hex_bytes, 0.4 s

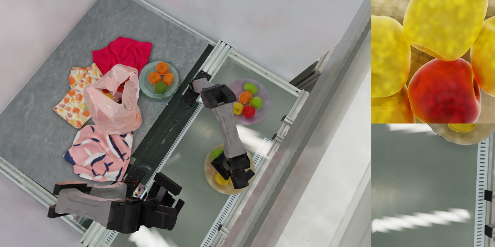R -71 802 -171, 40 91 2, 79 -34 -50, 74. L 155 991 35, 1 100 0, -75 1 -66, 60. Camera 1053, 0 98 19, 100 0 0

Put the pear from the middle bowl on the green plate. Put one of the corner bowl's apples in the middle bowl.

5B37B388183B6678BC002806807805800800800489
